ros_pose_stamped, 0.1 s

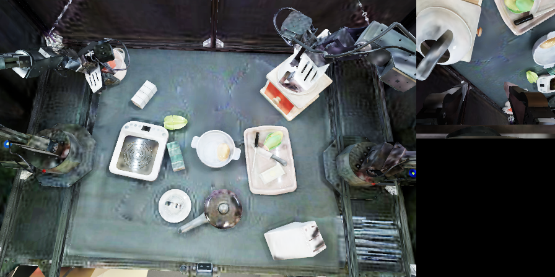R 186 -190 248, 24 37 -90, -84 54 -1, 61. L 277 337 22, 22 -49 -84, 92 39 1, 9. Camera -161 6 799, 29 0 -96, 4 -100 1
right_pose: {position: {x: 0.1858, y: -0.1904, z: 0.2485}, orientation: {x: -0.468, y: 0.854, z: 0.104, w: 0.200}}
right_gripper: {position: 0.0606}
left_pose: {position: {x: 0.2772, y: 0.3369, z: 0.0220}, orientation: {x: 0.531, y: 0.800, z: -0.150, w: 0.236}}
left_gripper: {position: 0.0089}

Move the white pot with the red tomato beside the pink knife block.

right_pose: {position: {x: 0.1862, y: -0.1905, z: 0.2480}, orientation: {x: -0.468, y: 0.855, z: 0.104, w: 0.199}}
left_pose: {position: {x: 0.2729, y: 0.3353, z: 0.0233}, orientation: {x: 0.533, y: 0.798, z: -0.155, w: 0.234}}
left_gripper: {position: 0.0000}
